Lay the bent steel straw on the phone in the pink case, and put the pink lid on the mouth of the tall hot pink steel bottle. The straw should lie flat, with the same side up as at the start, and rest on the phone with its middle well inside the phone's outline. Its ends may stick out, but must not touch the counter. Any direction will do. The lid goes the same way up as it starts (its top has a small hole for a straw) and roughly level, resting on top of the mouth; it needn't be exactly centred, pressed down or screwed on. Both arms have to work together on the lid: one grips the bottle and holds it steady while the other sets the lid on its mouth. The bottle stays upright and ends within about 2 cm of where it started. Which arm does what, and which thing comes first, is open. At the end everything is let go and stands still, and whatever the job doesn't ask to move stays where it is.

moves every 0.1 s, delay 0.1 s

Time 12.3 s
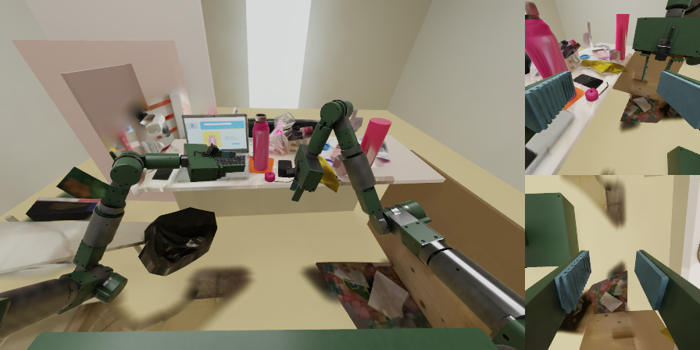C538 R531608365479598500503500600046e587599328 L484580376588526541543500409086e386626306 E500538

B520501500
B519501500
B519501500
B519501500
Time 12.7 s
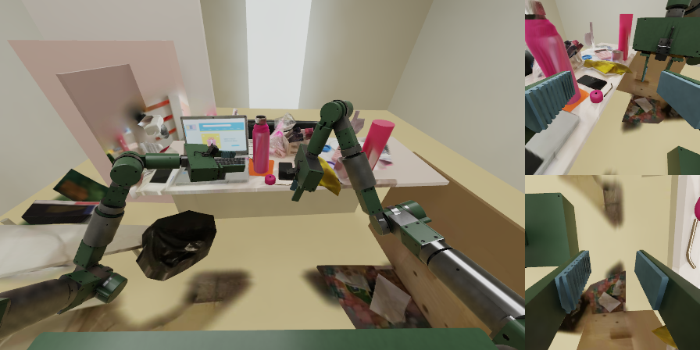C538 R531608365479598500503500600046e587599328 L484580376588526541543500409086e386626306 E500538

B519501500
B519501500
B519501500
B519501500
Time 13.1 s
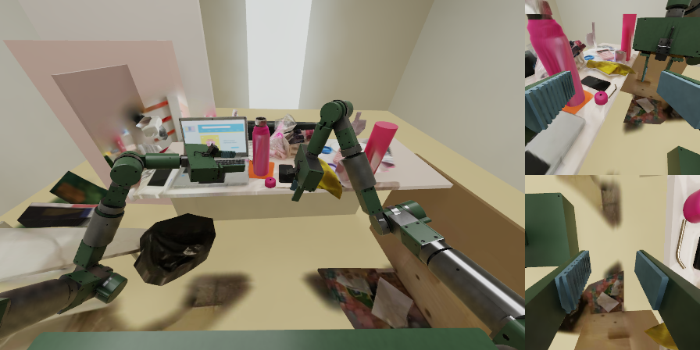C538 R531608365479598500503500600046e587599328 L484580376588526541543500409086e386626306 E500538

B519502500
B519502500
B519502500
B519501500
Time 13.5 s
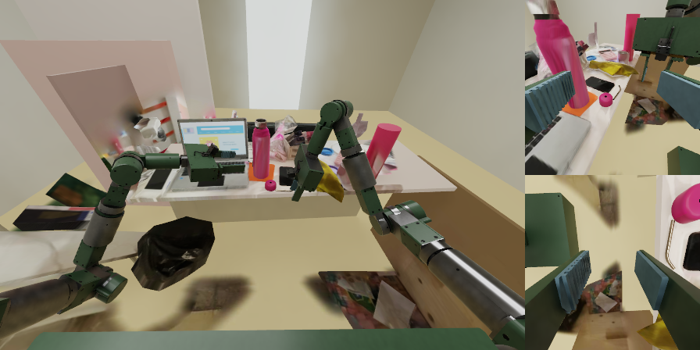C538 R531608365479598500503500600046e587599328 L484580376588526541543500409086e386626306 E500538

B519501500
B520501500
B520501500
B520501500
